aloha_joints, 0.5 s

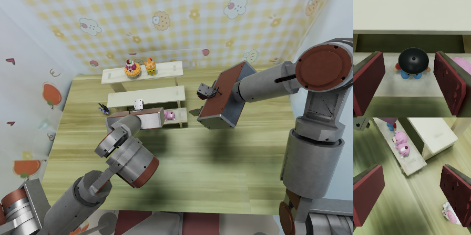R joints 125 -88 -93 -100 40 113 -43, 444 -143 195, 21 54 -81, 93 -37 0, 52. L joints 64 112 132 80 -153 92 -51, 453 46 103, 58 10 -81, 17 -99 0, 46. Camera 217 -140 627, 39 12 -91, 10 -99 -10
[1.108, 1.956, 2.305, 1.388, -2.676, 1.601, -0.883, 0.54, 2.184, -1.529, -1.628, -1.748, 0.697, 1.972, -0.748, 0.62]

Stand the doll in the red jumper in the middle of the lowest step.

[1.117, 1.953, 2.253, 1.675, -2.648, 1.816, -0.702, 0.55, 2.184, -1.529, -1.628, -1.748, 0.697, 1.972, -0.748, 0.62]
